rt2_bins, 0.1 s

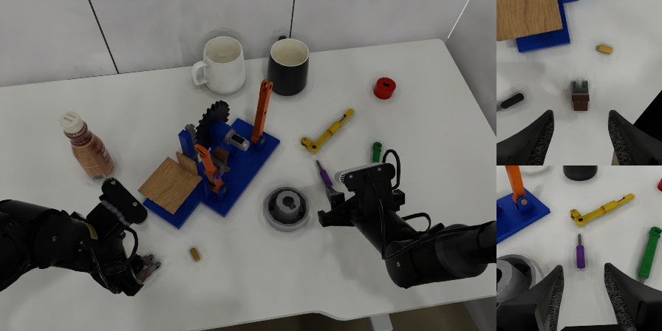R 329 -180 56, 79 16 -59, 20 -98 0, 42. L 220 183 98, 16 -19 -97, -75 -66 0, 55. Camera 24 15 687, 50 -4 -86, -8 -100 0

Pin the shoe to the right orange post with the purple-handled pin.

0 128 129 128 128 128 128 147 128 128 128 128 128 128 116
